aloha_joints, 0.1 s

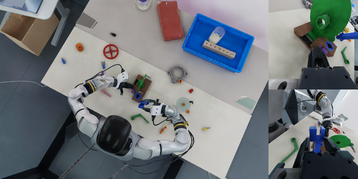R joints -51 -65 81 12 46 -49 49, 215 -53 105, -12 94 -31, 92 22 32, 35. L joints -39 53 -49 6 -67 28 -28, 294 50 35, 28 -79 -55, -73 -55 40, 0. Camera 49 -72 1468, 16 7 -98, 40 -91 0
[-0.689, 0.920, -0.864, 0.100, -1.161, 0.488, -0.494, 0.00, -0.894, -1.137, 1.408, 0.206, 0.804, -0.858, 0.863, 0.43]

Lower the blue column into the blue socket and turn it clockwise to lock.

[-0.697, 0.917, -0.876, 0.096, -1.166, 0.521, -0.479, 0.00, -0.875, -1.087, 1.404, 0.199, 0.981, -0.805, 0.865, 0.00]
